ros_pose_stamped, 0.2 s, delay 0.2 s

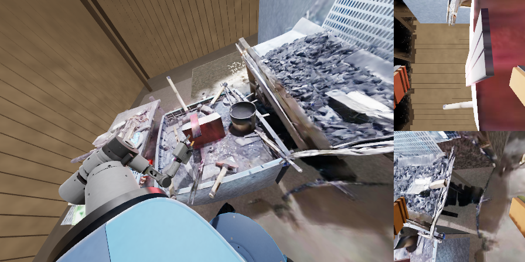R 430 -494 689, 78 2 -62, -40 -75 -53, 68. L 398 522 282, 97 26 -1, -1 0 -100, 68. Base. Head 47 58. Camera 251 40 833, 29 64 -71, 64 -68 -35
right_pose: {position: {x: 0.4301, y: -0.4942, z: 0.6893}, orientation: {x: -0.843, y: 0.316, z: -0.404, w: 0.163}}
right_gripper: {position: 0.0680}
left_pose: {position: {x: 0.3978, y: 0.5221, z: 0.2821}, orientation: {x: -0.564, y: 0.430, z: -0.429, w: 0.559}}
left_gripper: {position: 0.0680}
base: {forward: 0.0000, left: 0.0000, turn_left: 0.000}
head: {pan: 0.820, tilt: 1.011}

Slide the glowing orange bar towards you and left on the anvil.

finished: true
